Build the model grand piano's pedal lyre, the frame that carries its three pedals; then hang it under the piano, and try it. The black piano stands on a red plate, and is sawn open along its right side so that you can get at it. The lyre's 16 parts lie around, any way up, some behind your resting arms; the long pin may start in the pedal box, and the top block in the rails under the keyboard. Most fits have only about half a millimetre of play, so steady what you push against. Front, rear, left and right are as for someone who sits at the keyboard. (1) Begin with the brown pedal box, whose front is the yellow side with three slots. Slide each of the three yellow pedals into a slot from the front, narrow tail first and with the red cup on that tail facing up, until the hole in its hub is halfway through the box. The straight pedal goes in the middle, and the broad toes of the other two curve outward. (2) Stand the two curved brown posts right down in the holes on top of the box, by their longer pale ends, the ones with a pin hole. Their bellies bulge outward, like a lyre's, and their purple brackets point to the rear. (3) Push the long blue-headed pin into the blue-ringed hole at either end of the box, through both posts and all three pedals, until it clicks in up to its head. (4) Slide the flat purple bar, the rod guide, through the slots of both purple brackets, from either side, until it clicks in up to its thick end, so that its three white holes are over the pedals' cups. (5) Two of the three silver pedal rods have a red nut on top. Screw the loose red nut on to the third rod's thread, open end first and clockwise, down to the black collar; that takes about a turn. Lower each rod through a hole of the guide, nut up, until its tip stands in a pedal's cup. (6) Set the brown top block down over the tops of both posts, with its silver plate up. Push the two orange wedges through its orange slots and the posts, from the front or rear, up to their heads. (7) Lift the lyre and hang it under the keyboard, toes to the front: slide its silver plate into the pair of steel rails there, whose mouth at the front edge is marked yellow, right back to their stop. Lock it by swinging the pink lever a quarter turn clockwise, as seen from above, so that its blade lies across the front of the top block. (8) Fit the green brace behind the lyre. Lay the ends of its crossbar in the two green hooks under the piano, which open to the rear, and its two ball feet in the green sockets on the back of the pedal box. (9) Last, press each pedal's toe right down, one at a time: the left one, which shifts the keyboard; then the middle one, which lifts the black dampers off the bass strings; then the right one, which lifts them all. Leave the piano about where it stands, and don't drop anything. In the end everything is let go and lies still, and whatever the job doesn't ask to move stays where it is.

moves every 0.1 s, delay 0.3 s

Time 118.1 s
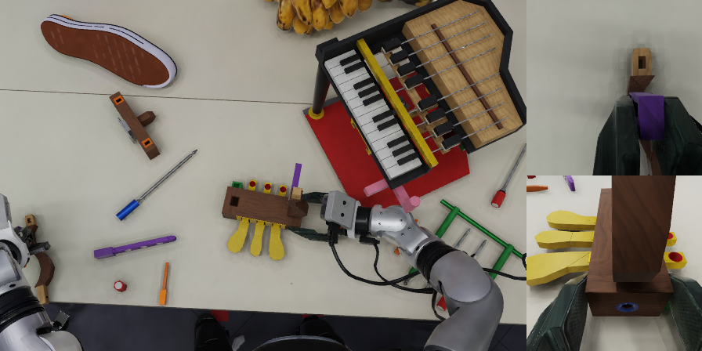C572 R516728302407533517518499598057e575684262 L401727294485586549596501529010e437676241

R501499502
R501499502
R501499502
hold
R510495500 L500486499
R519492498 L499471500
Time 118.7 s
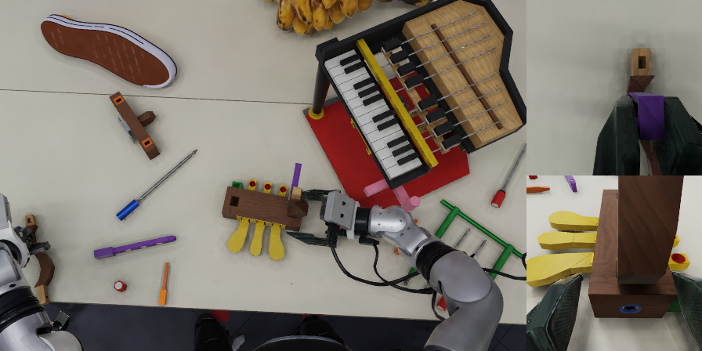C572 R516728302407533517518499598064e575684262 L401727294485586549596501529010e437676242

R515492496 L500473501
R511489493501498503500 L509479500504508502491
R513485493502497504500 L523487497506516501491
R510485487509493503500 L537482504510522499491
R501486482516489502500 L543474516515524498491
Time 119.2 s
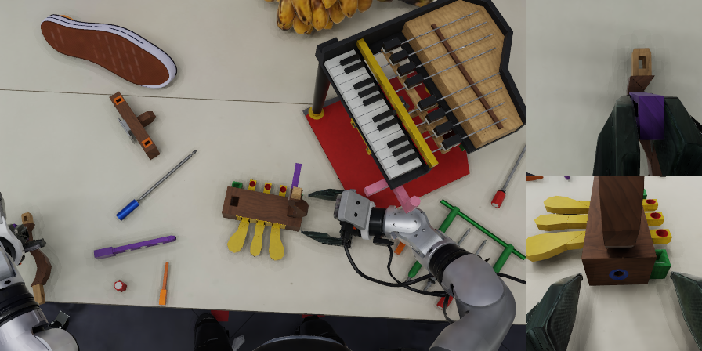C572 R523728302409537519521500598064e579682260 L401723291487588546596501527010e436673239

R496487477521485500476 L542471517516524499491
R497488476521485500476 L541471515515523499491
R496487476521485500486 L540471514515523499491
R496486476521484500500 L540470514515524499491
R496486476521484499500 L539471511514524499491
